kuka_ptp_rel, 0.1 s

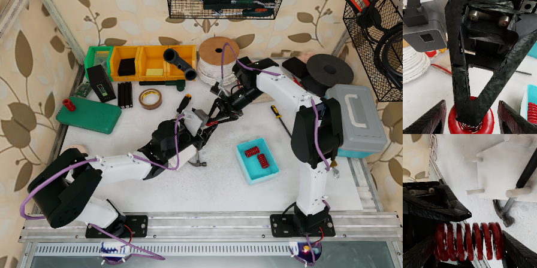R joints 23 118 102 -73 -56 -8, 310 -20 169, -32 77 -56, 36 -45 -82, 50. L joints -45 87 33 44 5 1, 301 -10 172, 64 -74 -18, -76 -65 -1, 45. Camera -114 -4 840, 49 3 -87, 0 -100 -4

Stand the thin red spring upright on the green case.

R: GRIP(38.9)
L: PTP_REL {A1 0.05, A2 -0.05, A3 0.20, A4 -0.32, A5 0.06, A6 0.01}
L: GRIP(28.9)
